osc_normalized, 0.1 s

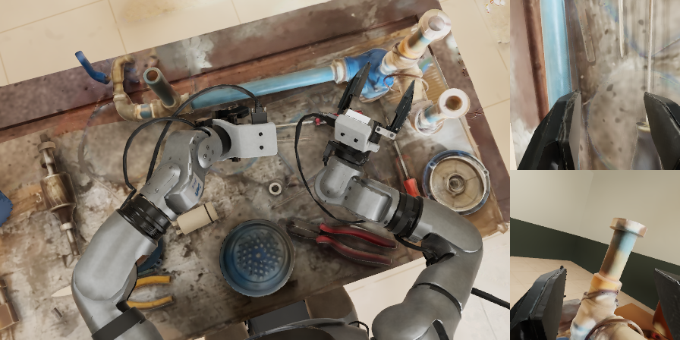R 345 -256 176, 68 -62 38, -72 -64 26, 63. L 371 -49 59, 30 -55 -77, -86 19 -47, 46. Camera 160 3 761, 19 -6 -98, -30 -95 0

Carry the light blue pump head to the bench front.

[0.001, -0.004, 0.003, 0.004, -0.034, -0.012, -0.60, 0.015, -0.007, -0.002, -0.002, -0.018, 0.015, -0.18]
